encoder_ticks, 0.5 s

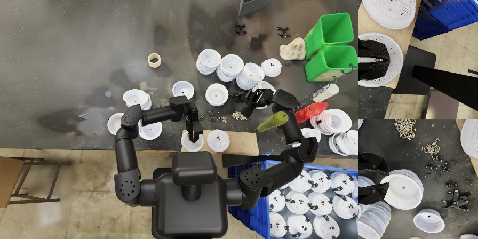R joints -55 -65 51 -78 24 -46 49, 538 -314 137, 37 41 -83, 45 70 55, 17. L joints -79 17 -98 -86 17 -10 -83, 272 -60 70, -54 -9 -83, -22 97 4, 0. Camera 58 48 1215, 30 -1 -95, -2 -100 1
1426,1314,2629,1158,2319,1528,2606,17,1153,2240,932,1065,2240,1939,1104,0

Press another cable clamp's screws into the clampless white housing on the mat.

1426,1314,2629,1158,2319,1528,2606,18,1124,2251,949,1028,2264,1967,1086,0
